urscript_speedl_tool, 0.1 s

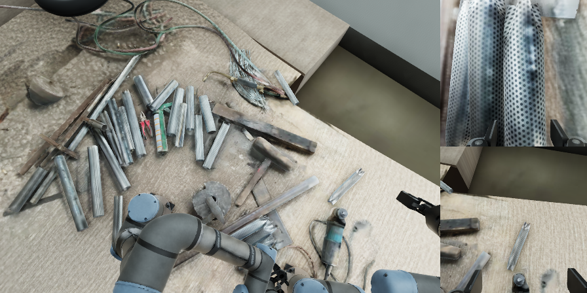R 552 713 84, 22 86 46, 89 1 -45, 87. L 142 1212 -116, -16 85 50, 53 50 -68, 59. Camera 1258, 0 95 33, 100 0 0

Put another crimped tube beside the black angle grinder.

speedl(in_tool([0.000, 0.000, 0.000, 0.00, 0.00, 0.00]), a=5) # right
rq_move(1) # right
speedl(in_tool([-0.003, 0.001, 0.020, 0.00, 0.00, 0.00]), a=5) # left
rq_move(84) # left
